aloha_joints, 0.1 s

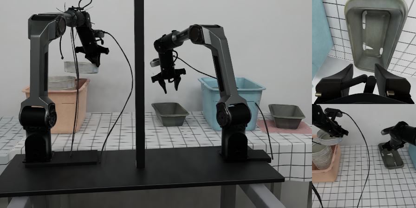R joints 30 111 -94 -26 57 29, 450 -136 151, 47 -16 -87, -11 97 -23, 41. L joints -19 99 -96 -4 54 5, 453 174 259, 55 -19 -82, 35 94 2, 3. Camera -1043 -22 414, 98 -3 -22, -3 -100 0
[-0.337, 1.722, -1.673, -0.072, 0.945, 0.096, 0.03, 0.520, 1.939, -1.639, -0.456, 1.001, 0.509, 0.41]

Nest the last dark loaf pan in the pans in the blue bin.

[-0.190, 1.647, -1.621, -0.151, 0.908, 0.075, 0.00, 0.604, 2.044, -1.641, -0.581, 0.924, 0.674, 0.42]
